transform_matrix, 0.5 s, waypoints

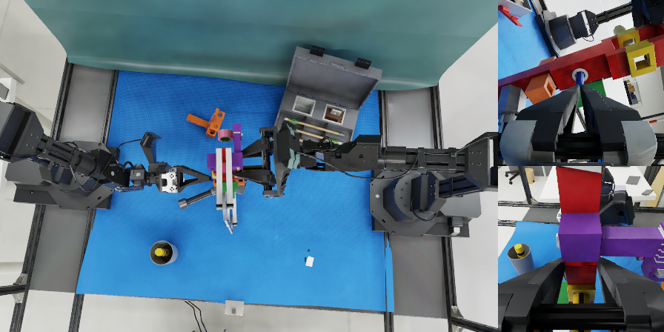R 0 13 291, -12 96 -25, 99 12 0, 30. L -10 95 184, 12 -99 -1, -33 -5 94, 0. Camera -195 -21 1047, 25 1 -97, 8 -100 1
right matrix: -0.029 0.993 -0.117 0.000 0.244 0.121 0.962 0.013 0.969 -0.001 -0.246 0.291; gripper: 0.030
left matrix: 0.935 -0.334 0.117 -0.010 0.107 -0.049 -0.993 0.095 0.338 0.941 -0.010 0.184; gripper: 0.000

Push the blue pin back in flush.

right gripper: 0.000
left matrix: 0.935 -0.334 0.117 -0.009 0.107 -0.048 -0.993 0.078 0.338 0.941 -0.009 0.183
